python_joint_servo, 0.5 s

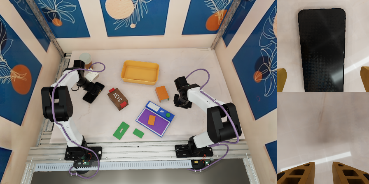R joints 14 84 48 -45 7 29, 263 -265 48, 18 -8 -98, -29 -96 3, 21. L joints 2 107 76 -47 8 32, 390 298 61, 21 -13 -97, -51 -86 0, 93. Camera -172 -12 961, 51 0 -86, -2 -100 -2
right.servo_j([0.247, 1.463, 0.843, -0.781, 0.126, 0.513])
right.gripper.move(0.021)
left.servo_j([0.039, 1.860, 1.333, -0.818, 0.142, 0.560])
left.gripper.move(0.093)

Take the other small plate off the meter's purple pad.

right.servo_j([0.215, 1.492, 0.812, -0.659, 0.116, 0.462])
